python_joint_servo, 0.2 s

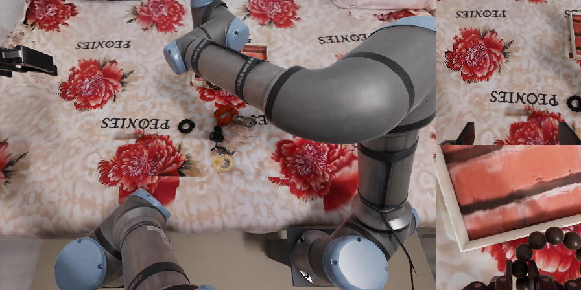R joints -52 -127 -77 -68 91 54, 635 34 89, -3 -1 -100, -28 -96 1, 21. L joints -43 -53 -111 -85 71 42, 370 374 419, 47 2 -88, 2 -100 -1, 88. Camera 60 1 763, 39 0 -92, -1 -100 0
right.servo_j([-0.899, -2.212, -1.335, -1.189, 1.585, 0.950])
right.gripper.move(0.021)
left.servo_j([-0.758, -0.923, -1.938, -1.490, 1.236, 0.731])
left.gripper.move(0.088)

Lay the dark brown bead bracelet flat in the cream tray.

right.servo_j([-1.001, -2.320, -1.149, -1.254, 1.570, 0.571])
right.gripper.move(0.000)
